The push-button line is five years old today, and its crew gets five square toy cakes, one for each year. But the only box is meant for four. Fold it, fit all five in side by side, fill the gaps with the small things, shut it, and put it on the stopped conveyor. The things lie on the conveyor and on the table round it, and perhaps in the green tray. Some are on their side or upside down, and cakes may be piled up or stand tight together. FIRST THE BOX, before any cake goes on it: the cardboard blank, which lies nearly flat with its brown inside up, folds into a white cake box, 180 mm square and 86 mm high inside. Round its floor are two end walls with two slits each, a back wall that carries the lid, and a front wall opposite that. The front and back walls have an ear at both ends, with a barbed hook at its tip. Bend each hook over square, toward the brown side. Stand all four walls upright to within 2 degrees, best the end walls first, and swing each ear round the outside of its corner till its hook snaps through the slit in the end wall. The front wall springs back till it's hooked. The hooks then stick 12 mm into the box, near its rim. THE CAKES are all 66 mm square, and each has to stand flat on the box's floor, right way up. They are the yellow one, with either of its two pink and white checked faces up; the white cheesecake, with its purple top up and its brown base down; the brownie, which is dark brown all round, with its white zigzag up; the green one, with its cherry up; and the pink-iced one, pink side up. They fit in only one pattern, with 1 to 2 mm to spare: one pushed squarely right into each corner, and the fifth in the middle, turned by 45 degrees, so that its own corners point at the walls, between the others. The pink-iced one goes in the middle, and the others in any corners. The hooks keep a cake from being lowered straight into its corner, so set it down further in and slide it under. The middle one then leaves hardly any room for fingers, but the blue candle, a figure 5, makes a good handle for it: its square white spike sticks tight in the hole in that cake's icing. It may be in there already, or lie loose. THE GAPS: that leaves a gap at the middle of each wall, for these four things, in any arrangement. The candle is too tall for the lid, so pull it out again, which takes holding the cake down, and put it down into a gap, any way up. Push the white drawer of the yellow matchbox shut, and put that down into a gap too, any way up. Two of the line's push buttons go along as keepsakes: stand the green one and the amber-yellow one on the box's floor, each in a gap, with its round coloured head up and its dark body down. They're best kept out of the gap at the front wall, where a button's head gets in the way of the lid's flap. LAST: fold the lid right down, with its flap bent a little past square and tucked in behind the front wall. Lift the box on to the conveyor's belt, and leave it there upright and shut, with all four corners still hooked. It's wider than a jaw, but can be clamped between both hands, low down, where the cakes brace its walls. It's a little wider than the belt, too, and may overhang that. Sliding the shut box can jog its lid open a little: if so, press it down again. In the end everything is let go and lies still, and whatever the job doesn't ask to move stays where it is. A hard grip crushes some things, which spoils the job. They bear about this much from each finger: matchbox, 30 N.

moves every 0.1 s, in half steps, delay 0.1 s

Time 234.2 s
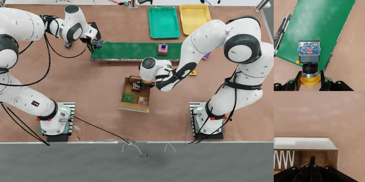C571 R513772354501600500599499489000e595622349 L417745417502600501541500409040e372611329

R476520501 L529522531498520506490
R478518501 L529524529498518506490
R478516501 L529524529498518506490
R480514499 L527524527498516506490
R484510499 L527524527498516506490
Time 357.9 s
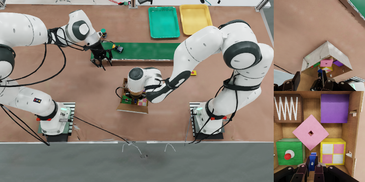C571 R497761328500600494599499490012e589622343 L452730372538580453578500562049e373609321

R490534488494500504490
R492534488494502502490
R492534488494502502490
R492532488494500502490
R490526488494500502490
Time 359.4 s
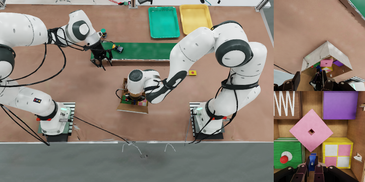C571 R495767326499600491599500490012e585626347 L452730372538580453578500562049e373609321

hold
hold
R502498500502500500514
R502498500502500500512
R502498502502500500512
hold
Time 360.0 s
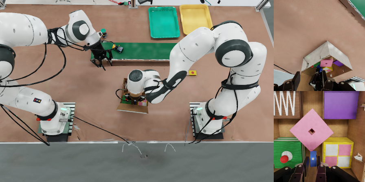C571 R495767326499600491599500490024e585626347 L452730372538580453578500562049e373609321

R502498504
R502498502
hold
hold
hold
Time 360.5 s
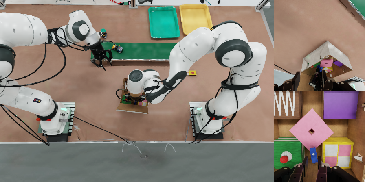C571 R495768326499600491599500490024e585626346 L452731372538580453578500562049e373609321

R502498502
R502498504
R504472508 L500502512506512492500
R504444514 L499506524515522482500
R505422516 L499508534519534475500
R511406516 L499510542521538471500
R523408533496502500500 L500512544521538471500
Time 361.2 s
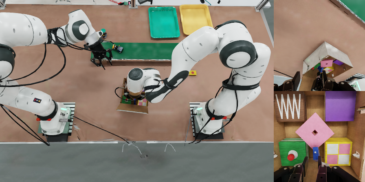C571 R494759329497600493599502488024e589622343 L451731374539581455585488551049e373609322

R532416545496506502500 L502514548519538471500
R537442543 L507514540513530476500
R548460554498508502500 L509516540511526478500
R554472558496512504500 L511518540509526480500
R558472568496516506500 L509518542511526478500
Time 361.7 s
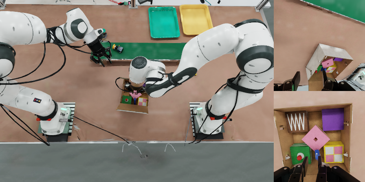C571 R497747338495600493598504481024e598615335 L450731379541581458590471532049e373609323

R546480556498512506500 L509518538507520482500
R548482560500512508509 L509518540507520482506
R550484560500514510509 L509518540509524480505
R556482570500518512508 L509518542511526478505
R548486560502514508500 L509516538507520482500
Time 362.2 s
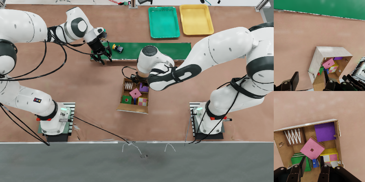C571 R504743349488599490595508469033e604611325 L450733383542581459591461516055e373610325

R554488562504514508506 L509518538507520482500
R556490560502516510506 L509518540509522482500
R564492568500518512506 L508518544511526478500
R552494558502514508500 L509518538507520482500
R554496556500514508506 L509518538507520482500
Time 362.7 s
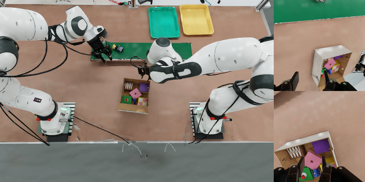C571 R514741362482598493590513457039e606609313 L450733386544581460588453502054e373611328

R556498552498516512505 L509518540509522482500
R566498558496518514505 L509518542511526480500
R554500544498514510500 L507518538507520482500
R557500542498514510506 L507520540509520482504
R559500538496516512506 L507520542511522480500
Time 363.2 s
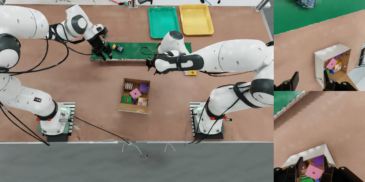C571 R524741372477597494583516446045e607609308 L450734390545580461583446487054e373611331

R568502546496520514505 L506520544513524478500
R557502534498514512500 L507518538507520482500
R561504532496514512505 L509518538507520482500
R565506532494516514505e514498492 L509518540509522482500
R577506537493520516505 L509520542513524480500
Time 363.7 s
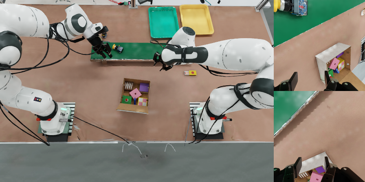C571 R537741382469595495573520434055e609609307 L450735395547580462575441470058e373612334

R559506526494514512500 L507520536509520482500
R561506520494514512500 L507520538509520482500
R563506516492516514500 L507520540511522480500
R575508521489518516500 L506520544513524478500
R564506514492514514500 L507518538509518482500
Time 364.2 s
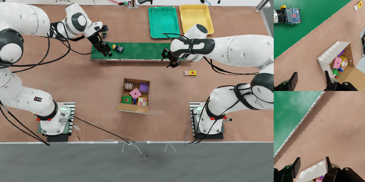C571 R548743388464593496563521425055e611608308 L450736398549579463567439457058e374613336

R567508516491514516500 L509520538509518482500
R572510515491516516500 L509520540511522480500
R581512517489520518500 L509520542513524478500
R564510510491514516500 L509520538509518482500
R566512508491516518500 L509520538509518482500
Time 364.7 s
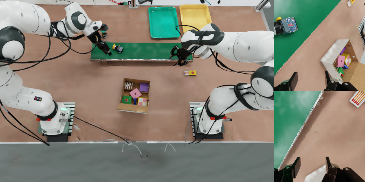C571 R563745393457590496552521417055e613608310 L449737402550579464556439444058e373614339

R568514506491518518500 L511520540511520480500
R580518507489520520500 L511520542515524479500
R562516504491516516500 L509520538511518482500
R564518502491516518500 L509520538511518482500
R564524500489518520500 L511520540511520480500
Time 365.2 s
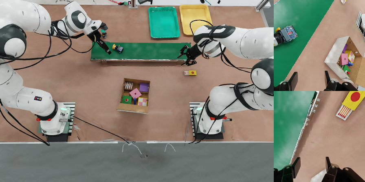C571 R576746395451587497540519410055e616608312 L449739406551579466544441432058e373615342

R574530499487520522500 L511520542515524479500
R558526500489516520500 L511518536509518482500
R560532498489516520500 L511520538511518480500
R562536494487518520500 L511520538513520480500
R572542493485520521500 L511520542515524479500
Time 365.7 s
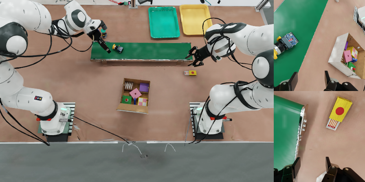C571 R590750395445583498526515405055e619608316 L449740410553578467531446422058e373617344

R556536492489514518500 L513518536511518482500
R558542488489514518500 L513518536511518480500
R559546484487514520500 L513520538513520480500
R567552480485516519500 L513520540515524479500
R555544486489510518500 L511520536511518480500
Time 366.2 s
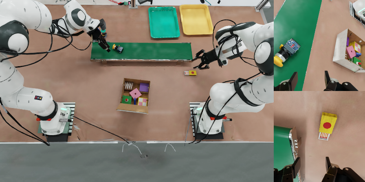C571 R602756392438578499512509401055e624609325 L449740414554578468516453413058e373618347

R557548484489510518500 L511520538511518480500
R557552484487512520500 L511520538513520480500
R561556480487514520500 L513520540515522479500
R551550484489510518500 L513520536511518482500
R530536491496504514500 L513520542515522479500
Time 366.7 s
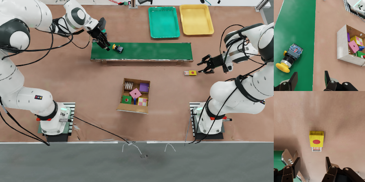C571 R614764388433574500501501400055e630611334 L449742417556577469502461408058e372620350

R510522498498500510500 L510522548521528475500
R500512502502496508500 L510524554525532473500
R496506500502496508500 L508526558527534471500
R496504500502496508500 L510524546519524477500
R496506498502496506500 L510524544517524479500
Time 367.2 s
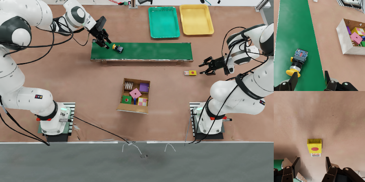C571 R615765388431572500500499400055e634613339 L449743424559575470481477405058e371622354

R500506498502496506500 L511522542517522479500
R502508498 L511520542519522479500
R502506500 L509518534513516482500
L509518532511516482500
L509518532511516482500
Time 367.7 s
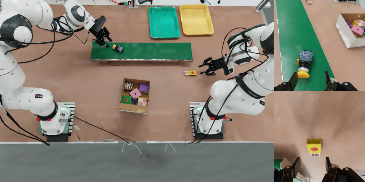C571 R615767388429570499501500400055e635614341 L449744428561574471469489406058e370624357

R496498500 L509518536513518482500
R496496500 L507520538515518482500
R498496500 L507520534511514484500
L505518526504508488500
R502496500 L505518522500506490500
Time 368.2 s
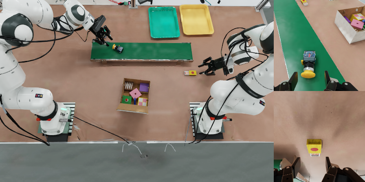C571 R615767388429570499502500400055e636614341 L449745431562573472461498408058e370626359

R502496500 L505516518500504490500
R502496500 L505514518498504492500
R502496500 L505514516498502492500
R502496500 L506514514498502492500
R502496500 L504514508498502494500
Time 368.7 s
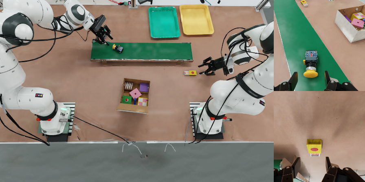C571 R615767388429570499502500400055e636614341 L450746433563572472459500409058e369627361

L502510504
L502502498
L502496496
R500500496 L500492494
R498500494 L498492494
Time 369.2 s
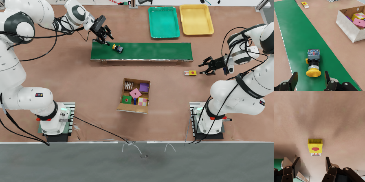C571 R615766389429570499502501400055e635614341 L450747434565570471459500409058e368630364

R498500494 L496494494
R498500494 L496496494
R500500496 L496496496
L496496496
L496496496
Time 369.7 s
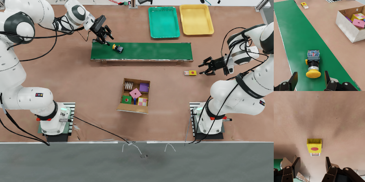C571 R615766388429570499502500400055e635614341 L451747434565570471458500409058e368630363

L496496496
L496498496
L496498496
L496500494
L496502496
L496502496
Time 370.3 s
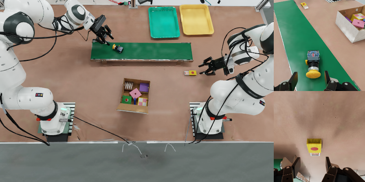C571 R615766388429570499502500400055e635613340 L450746433564571471458500409058e368629363

L496502498
hold
hold
hold
hold
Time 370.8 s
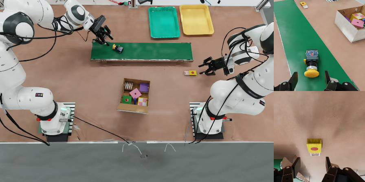C571 R615766388429570499502500400055e635614341 L450747433564571470459500409058e368629363

hold
R492518500 L508518498
R486534502 L514536496
R480546501 L520550495
R476554503 L524556499
R472556507 L526558503
R478546509 L522546509
R480542513 L522542511
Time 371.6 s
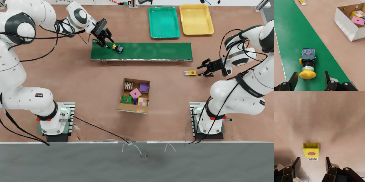C571 R613771386430571497502498400055e636615344 L451753430563572470459498409058e369630364

R483536519506502502500 L520538513
R483534523506502502500 L520536513
R483536523506500502500 L522536513
R481536521506500502500 L524536513
R481538521506500502500 L524538513502500494500
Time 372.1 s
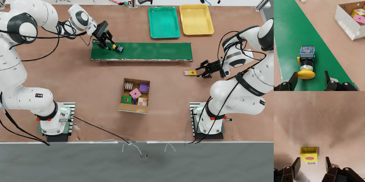C571 R612774386430572498501498400055e637617347 L452756429562572470459497409058e370632365

R483534519506500502500 L522532513502500494500
R485528519506500502500 L519528515502500494500
R487524522506500502500 L519522517504500494500
R489522520506500502500 L519518519504500494500
R489522520506500502500 L519518517504500494500
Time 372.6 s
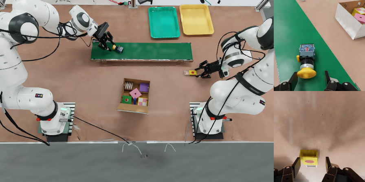C571 R611776386430572498501498400055e638618350 L452758429562572470459497409058e370633366

R489522520506500502500 L519518517504500494500
R490522514 L518516515502500494500
R492518506 L516510513502500494500
R496512502 L512504510500500494500
R500502504 L508498506
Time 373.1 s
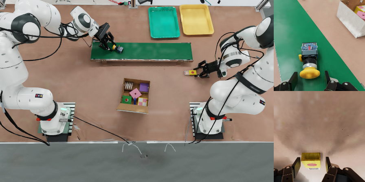C571 R610779388430571499502500400055e639620353 L454761431563572471459499409058e370635368

R502494504 L504494502
R502490502 L502492498
R502490500 L500494496
R502490498 L498494494
R502490498 L496496496
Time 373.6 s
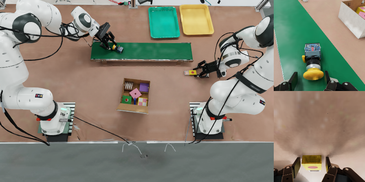C571 R610780388429571499502500400055e639621354 L455761431564571471459500409058e370636369

R502490498 L494496496
R502492498 L494496496
R500492496 L494496496
R498496494 L494496496
R498496492 L494496496
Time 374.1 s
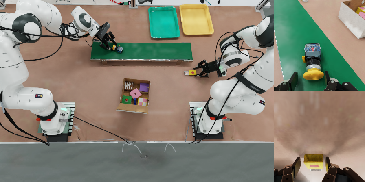C571 R610779389430571500502501400055e639620353 L455761431564571471459500409058e370636369

R498498492 L496496494
R498498496 L496496494
L498496494
L498496496
L498498496
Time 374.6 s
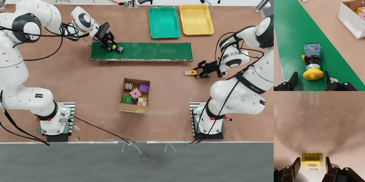C571 R610779388430571499502501400055e638620353 L455760431564571471459499409058e370636369

L496498496
L496498496
hold
hold
hold
hold
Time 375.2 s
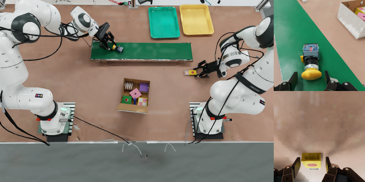C571 R610779388430571499502501400055e638620353 L454760430564571471459499409058e370635368

hold
hold
R502500502500500500483 L502502502500500500467
R502500502500500500483 L502502502500500500467
R502500502500500500484 L502502502500500500468
L502502502500500500485
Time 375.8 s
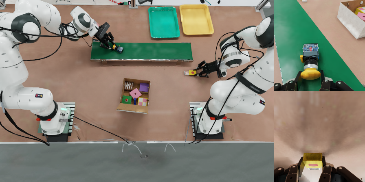C571 R610779388430571500501501400038e638620352 L454760430564571471459499409040e370635368

L502502502500500500486
L502502502500500500486
L502502502500500500486
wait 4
R500488500 L502486502
R500476500 L502472502
R500466498 L502456502
R502458494 L500444502
R502468488 L498452500
